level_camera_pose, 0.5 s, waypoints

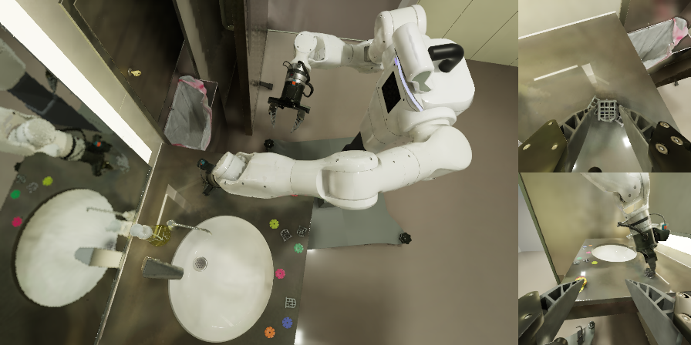R 82 929 464, -26 26 -93, -96 0 27, 58. L -170 1037 316, -36 90 23, 51 -2 86, 41. Camera 1071, 0 95 31, 100 0 0
R521732366474526407404500527058 L457759329464590523551498586041

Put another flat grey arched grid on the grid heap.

R521732366473526407404500528058 L497757298473591532574498567042
